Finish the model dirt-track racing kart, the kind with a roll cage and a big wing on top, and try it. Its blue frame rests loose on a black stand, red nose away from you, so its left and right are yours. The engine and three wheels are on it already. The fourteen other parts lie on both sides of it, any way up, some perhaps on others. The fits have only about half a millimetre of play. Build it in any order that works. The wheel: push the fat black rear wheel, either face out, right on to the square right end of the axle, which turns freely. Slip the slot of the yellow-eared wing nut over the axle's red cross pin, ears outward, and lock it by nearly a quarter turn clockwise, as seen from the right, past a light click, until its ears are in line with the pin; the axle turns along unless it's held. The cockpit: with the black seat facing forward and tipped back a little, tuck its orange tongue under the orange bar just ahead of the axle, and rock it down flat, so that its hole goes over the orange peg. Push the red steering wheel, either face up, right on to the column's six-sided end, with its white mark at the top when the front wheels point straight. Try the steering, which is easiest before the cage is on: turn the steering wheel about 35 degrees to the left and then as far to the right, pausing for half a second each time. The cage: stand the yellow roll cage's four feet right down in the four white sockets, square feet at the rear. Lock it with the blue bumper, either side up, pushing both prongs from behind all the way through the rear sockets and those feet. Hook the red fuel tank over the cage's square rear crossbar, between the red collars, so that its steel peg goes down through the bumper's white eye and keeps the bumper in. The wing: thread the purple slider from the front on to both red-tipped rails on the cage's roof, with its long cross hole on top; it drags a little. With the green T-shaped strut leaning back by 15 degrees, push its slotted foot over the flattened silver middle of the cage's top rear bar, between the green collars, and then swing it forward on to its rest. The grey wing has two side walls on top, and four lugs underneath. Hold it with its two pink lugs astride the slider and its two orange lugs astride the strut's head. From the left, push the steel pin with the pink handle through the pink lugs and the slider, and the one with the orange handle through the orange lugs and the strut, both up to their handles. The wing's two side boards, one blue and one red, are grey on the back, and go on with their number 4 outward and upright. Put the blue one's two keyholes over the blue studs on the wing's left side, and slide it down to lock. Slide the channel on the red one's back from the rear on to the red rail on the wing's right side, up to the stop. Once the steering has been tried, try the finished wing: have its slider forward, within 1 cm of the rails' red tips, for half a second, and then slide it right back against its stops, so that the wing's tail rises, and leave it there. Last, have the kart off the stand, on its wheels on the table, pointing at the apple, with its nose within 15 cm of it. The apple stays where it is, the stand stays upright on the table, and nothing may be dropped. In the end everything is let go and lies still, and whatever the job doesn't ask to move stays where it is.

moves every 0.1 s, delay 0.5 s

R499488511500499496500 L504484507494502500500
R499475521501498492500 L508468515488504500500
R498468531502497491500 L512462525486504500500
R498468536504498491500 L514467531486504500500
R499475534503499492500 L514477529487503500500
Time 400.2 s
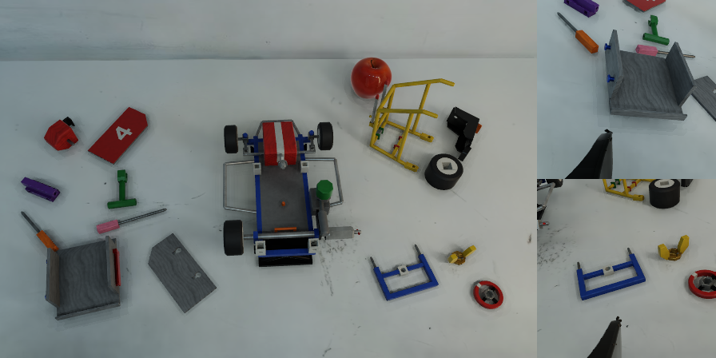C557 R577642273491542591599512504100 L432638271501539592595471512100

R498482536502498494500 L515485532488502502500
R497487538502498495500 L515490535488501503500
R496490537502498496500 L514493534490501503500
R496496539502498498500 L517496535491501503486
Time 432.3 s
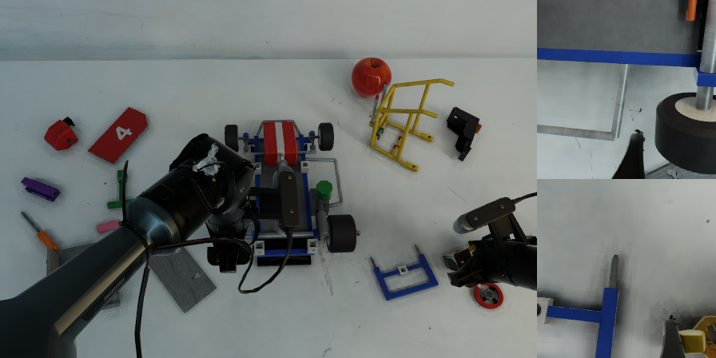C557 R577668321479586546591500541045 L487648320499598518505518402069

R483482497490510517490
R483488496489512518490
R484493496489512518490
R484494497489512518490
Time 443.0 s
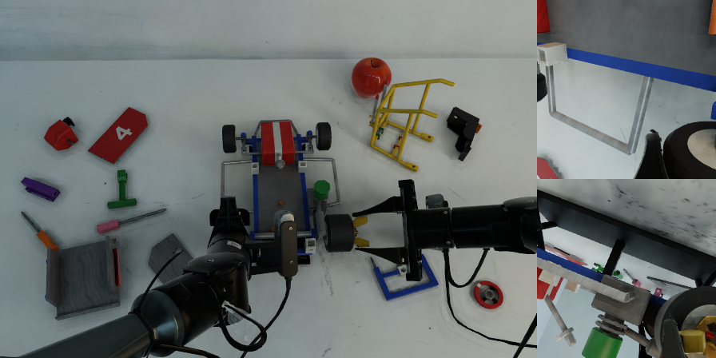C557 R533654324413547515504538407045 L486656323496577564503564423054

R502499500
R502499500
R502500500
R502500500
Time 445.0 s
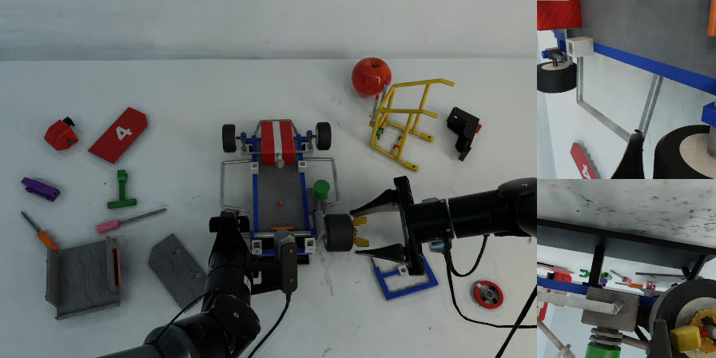C557 R532654323412548505505519402055 L486657324495561579503579439070

hold
hold
R500500501506500500500
R499499501512500501500
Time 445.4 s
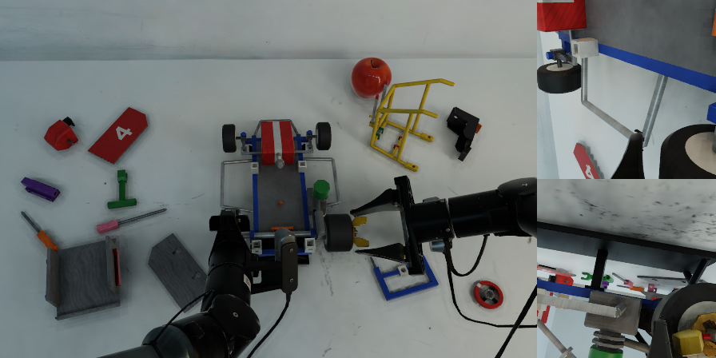C557 R533654323413549505505520402055 L486656324495561579503579439070

R499499501511500501486
R499497501507500501486
R499496501503501501493
R499496499
R499496499
R499496499
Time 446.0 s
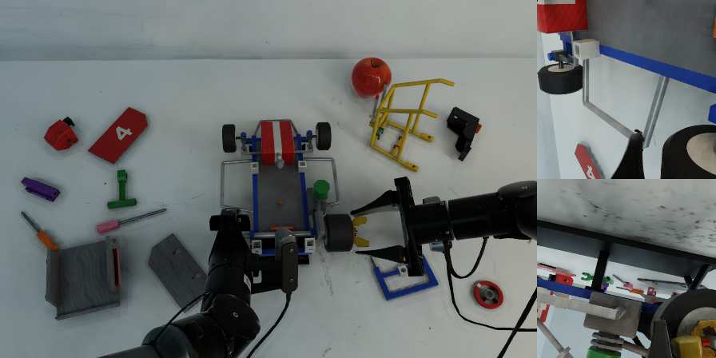C557 R533655323413549508506525403052 L486656324496561579502579439070

R499497500501500501506
R499497500
R499497499
R499497499
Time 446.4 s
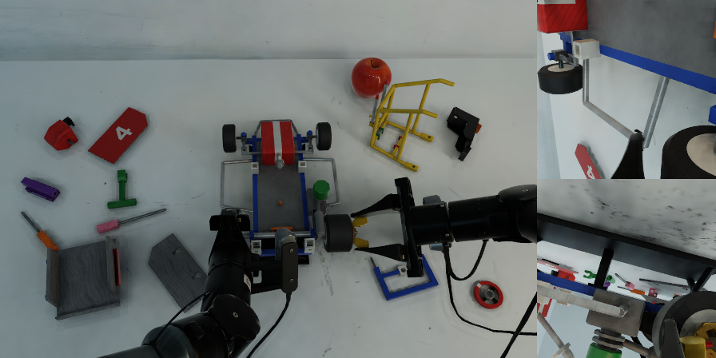C557 R533655324413549509506529404046 L486656324496561579502579439070

R499497499494500501500
R499498500488500500500
R499498500484500500500
R499499499483499500500
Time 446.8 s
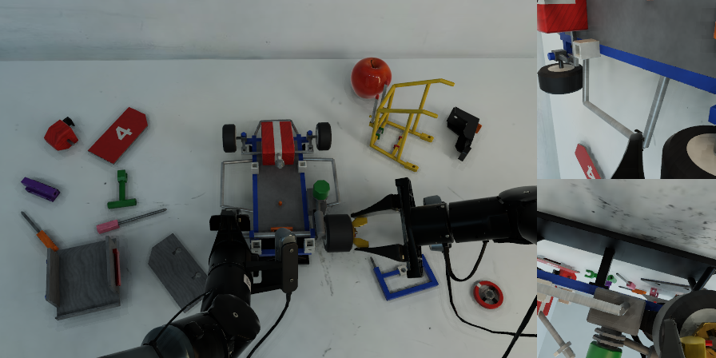C557 R533655324413549510505529405046 L486656324495561579502579439070

R500500499488499500500
R500500499493499500500
R500500500497499500500
hold
R499501500498499501514
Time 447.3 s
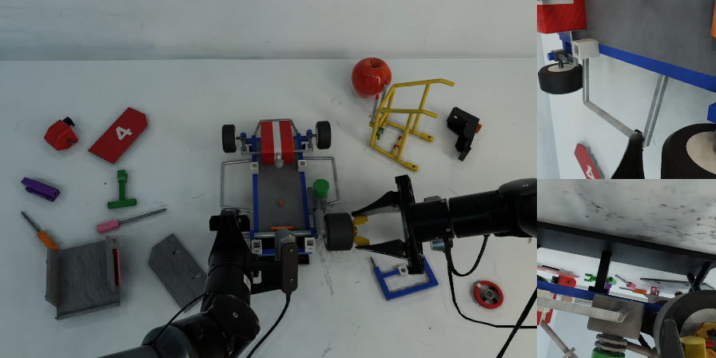C557 R533654324413550506504520402046 L486656324495561579502579439070

R500501500498499501510
hold
R501504500
R501505499
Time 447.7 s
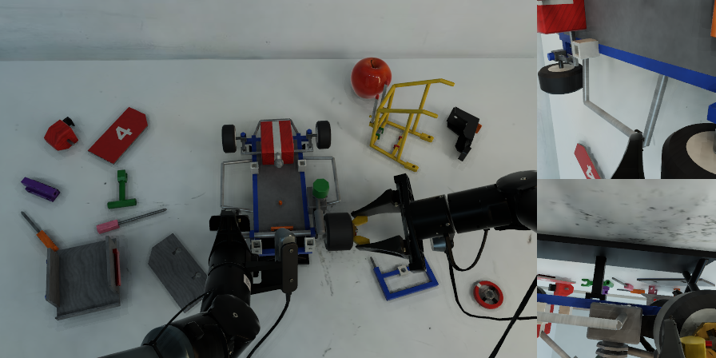C557 R533654324414550503505513401046 L486656324495561579502579439070

R501504500
R500503500
R500502500
hold
